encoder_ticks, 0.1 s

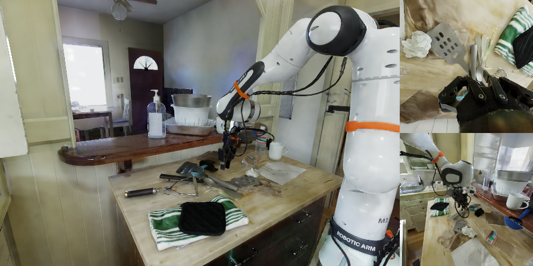R joints -2 7 -12 -133 18 136 -32, 498 -88 95, -1 19 -98, -7 98 19, 37. Camera 16 638 488, 64 -72 -26, -74 -67 3
2025,2129,1915,538,2252,3598,1687,37

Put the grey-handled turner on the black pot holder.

2028,2188,1932,520,2284,3673,1664,37
